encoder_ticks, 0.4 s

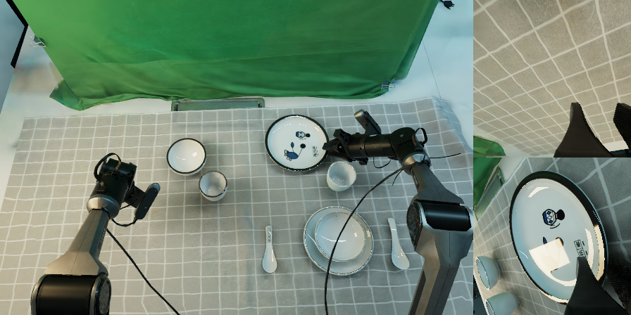R joints -7 134 -95 52 49 -15, 511 -207 39, 31 63 -71, -27 -66 -71, 22. L joints -1 97 -66 24 56 104, 345 363 104, 15 33 -93, -90 44 2, 35. Camera 30 37 971, 44 2 -90, 1 -100 -2
1969,3571,971,2637,2601,1873,22,2038,3153,1292,2321,2685,3228,35

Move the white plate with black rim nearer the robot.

1972,3582,972,2632,2601,1880,22,2038,3153,1292,2321,2685,3228,36
